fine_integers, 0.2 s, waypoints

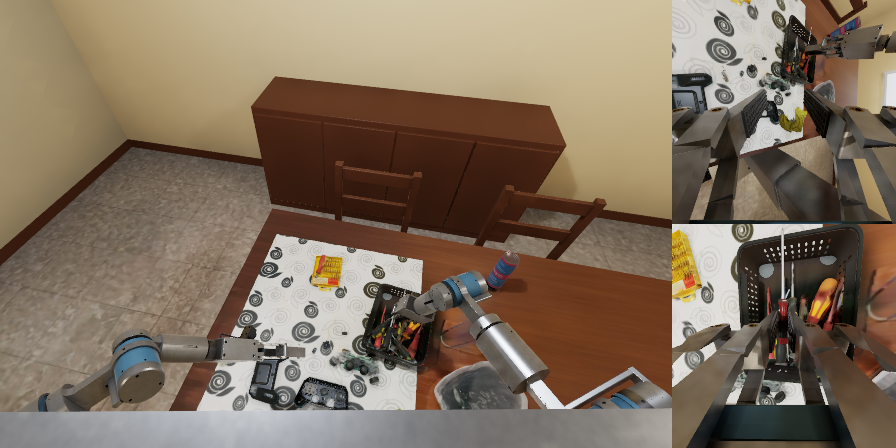R 501 -205 94, 32 7 -95, -34 -92 -18, 13. L 335 99 253, 23 -65 -72, -16 -76 63, 48. Base. Camera 54 -1 1040, 66 -1 -75, -1 -100 0
50102,-20531,9421,-29270,5564,-4597,1335,33475,9856,25266,24088,-904,3492,4806,0,0,0

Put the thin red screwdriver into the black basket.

50102,-20531,9421,-29270,5564,-4597,0,33471,9866,25264,24085,-912,3503,4962,0,-1,-1
